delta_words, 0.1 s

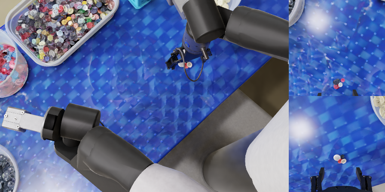R 108 902 300, 0 100 -1, 95 0 30, 70. L -129 901 96, 0 100 -1, 23 1 97, 70. Camera 953, 0 97 23, 100 0 0

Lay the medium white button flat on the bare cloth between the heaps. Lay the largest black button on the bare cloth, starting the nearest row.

R right 1 away 2 tipaway 0 L right 0 tipaway 0
